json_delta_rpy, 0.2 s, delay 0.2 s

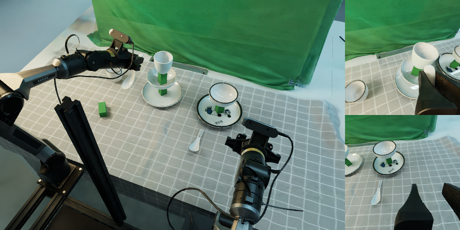R 231 -284 218, 81 4 -58, 1 -100 -6, 45. L 399 169 249, 81 -30 -51, -33 -94 3, 15. Camera -255 -230 875, 58 23 -78, 38 -92 0

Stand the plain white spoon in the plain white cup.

{"right": {"grip": 0.46}, "left": {"position": {"x": 33.9, "y": -18.8, "z": 25.6}, "rotation": {"roll": -2.1, "pitch": -7.1, "yaw": 1.1}, "grip": 0.00}}
